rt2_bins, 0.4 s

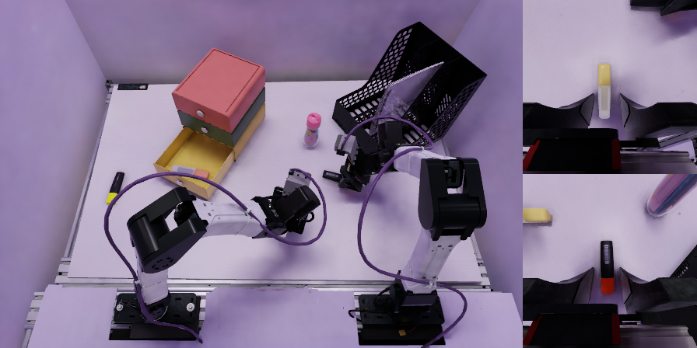R 373 -199 24, 25 70 -67, 94 -35 -1, 51. L 244 -38 31, 61 -25 -75, -36 -93 3, 50. Camera -171 25 972, 50 2 -86, 1 -100 -1

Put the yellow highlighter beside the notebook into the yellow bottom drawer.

0 128 129 128 128 127 128 99 128 127 128 128 128 129 99
